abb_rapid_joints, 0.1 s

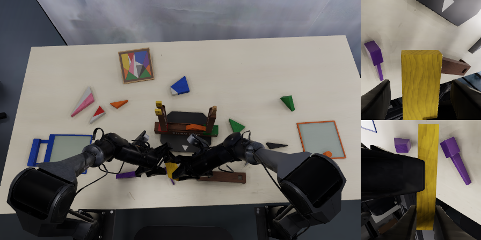R joints 38 101 -38 83 52 -28, 141 17 96, -25 77 -59, -17 -64 -75, 16. L joints -20 97 -33 -73 49 14, 177 47 79, -12 -69 -71, 42 -69 60, 58. Camera 7 6 907, 37 0 -93, -3 -100 -1
T_ROB_R: MoveAbsJ [37.6,101.3,-38.1,82.8,51.5,-28.4], vmax, fine, tool0;
T_ROB_R: g_MoveTo 15.5;
T_ROB_L: MoveAbsJ [-20.0,96.8,-33.4,-73.2,48.8,13.8], vmax, fine, tool0;
T_ROB_L: g_MoveTo 57.9;

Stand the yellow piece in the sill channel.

T_ROB_R: g_MoveTo 0.0;
T_ROB_L: MoveAbsJ [-19.5,96.6,-33.4,-72.7,48.9,13.6], vmax, fine, tool0;
T_ROB_L: g_MoveTo 58.6;
